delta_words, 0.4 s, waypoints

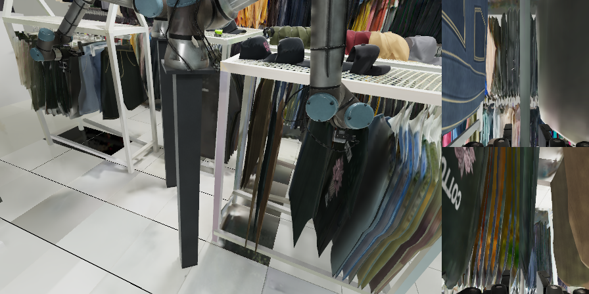R 488 382 917, 21 41 89, -97 1 23, 30. L -964 373 1793, 37 10 92, -93 0 37, 30. Camera 197, 4 51 86, 100 -7 0

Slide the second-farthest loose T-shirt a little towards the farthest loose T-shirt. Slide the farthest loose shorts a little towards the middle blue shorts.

R left 2 down 2 away 2 tipaway 0 close 4 L up 2 away 2 tipaway 0 close 3
